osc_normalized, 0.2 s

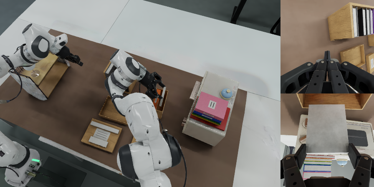R 577 -239 220, 7 -73 -68, 99 11 -2, 74. L 591 292 202, 22 -50 -84, -14 -87 48, 1. Camera 5 -341 1189, 46 19 -87, 38 -93 0

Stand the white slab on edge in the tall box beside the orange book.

[0.002, 0.002, 0.001, 0.000, 0.000, 0.000, 0.22, 0.000, 0.000, 0.000, 0.000, 0.000, 0.000, 0.97]
